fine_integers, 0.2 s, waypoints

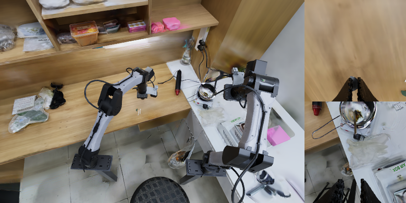R 271 -355 322, 46 1 -89, -2 -100 -3, 20. L 427 66 37, 4 -1 -100, -100 -4 -4, 8. Camera -176 -2 917, 55 0 -84, 4 -100 3
27051,-35467,32161,-30304,411,-7470,2021,42708,6561,3669,-22531,21579,-630,826

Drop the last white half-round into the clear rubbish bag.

27042,-35475,32149,-30310,401,-7493,1990,40215,2645,4861,-22869,21136,-2115,0
